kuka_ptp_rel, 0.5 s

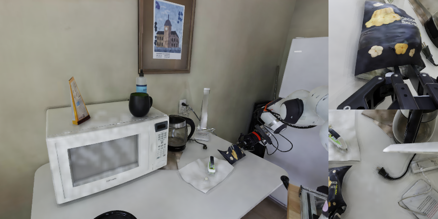R joints -67 80 -6 -49 55 85 -5, 510 406 41, -69 55 -47, 19 76 63, 20. Camera -598 211 599, 77 56 -30, 60 -80 4

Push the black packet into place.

PTP_REL {A1 -1.36, A2 -2.99, A3 0.23, A4 -4.84, A5 1.57, A6 2.34, A7 -0.27}
GRIP(19.8)
